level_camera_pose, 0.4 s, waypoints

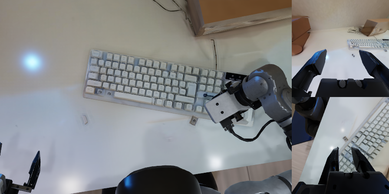R 163 857 104, -43 87 -25, -49 1 87, 31. L -269 777 11, 21 26 94, 98 -3 -21, 80. Camera 945, 0 99 16, 100 0 0
R541714276457587475451501587031 L433694253521526594598497479080

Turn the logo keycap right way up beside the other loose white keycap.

R532723275483593468413501549031
